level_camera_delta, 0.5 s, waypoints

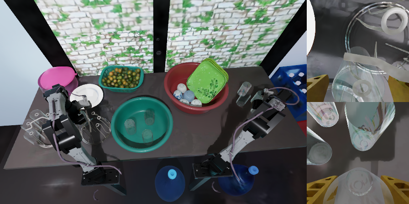R 665 914 593, 16 80 57, 97 -2 -24, 54. L -455 843 494, 14 98 11, 56 1 -83, 77. Camera 995, -2 82 57, 100 3 0

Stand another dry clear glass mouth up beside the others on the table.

R496506498499500502459 L501500501500500499499
